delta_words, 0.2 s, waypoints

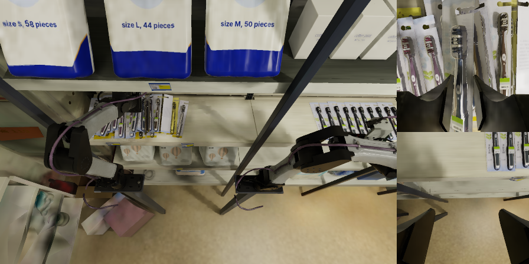R 566 670 294, 2 58 82, 100 0 -2, 87. L -284 794 549, 3 73 69, 100 0 -4, 26. Camera 898, 1 89 46, 100 -2 0

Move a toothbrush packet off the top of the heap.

R right 0 L right 77 up 12 away 5 tipaway 1 ccw 3 tipleft 1 close 26
